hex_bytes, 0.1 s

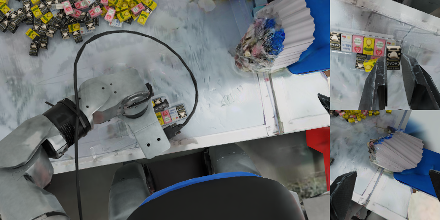R 285 617 140, -47 58 67, 82 0 57, 82. L -45 772 95, 7 98 -16, -88 -1 -47, 14. Camera 834, 0 99 15, 100 0 0

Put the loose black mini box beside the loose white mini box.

8008008008008008000007FD82C8147EE80587AD5A
